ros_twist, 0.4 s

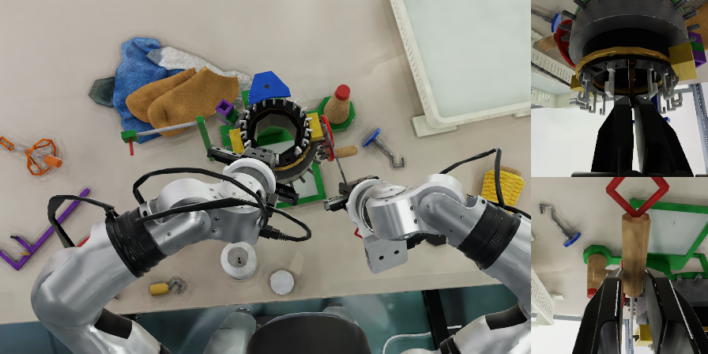R 259 -88 187, 33 11 -94, -30 95 0, 14. L 308 32 240, 61 -22 -76, 34 94 0, 3. Camera 90 39 927, 26 -1 -96, -4 -100 0

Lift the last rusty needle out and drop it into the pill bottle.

right_twist: {linear: {x: 0.000, y: 0.000, z: 0.000}, angular: {x: 0.00, y: 0.00, z: 0.00}}
right_gripper: {position: 0.000}
left_twist: {linear: {x: -0.059, y: 0.030, z: 0.048}, angular: {x: -0.03, y: 0.22, z: -0.11}}
left_gripper: {position: 0.000}
